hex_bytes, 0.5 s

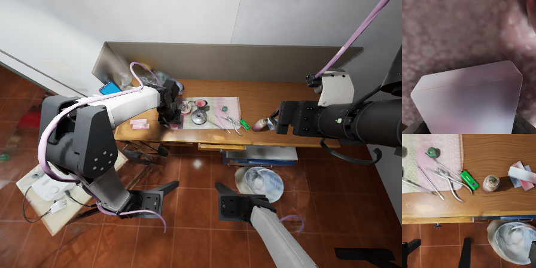R 235 267 128, 2 89 46, 100 1 -6, 90. L -152 563 248, -1 100 1, 100 1 0, 50. Camera 579, 0 95 31, 100 0 0

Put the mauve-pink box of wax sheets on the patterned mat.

8008008008008008000008087FB7FD8008008008FA
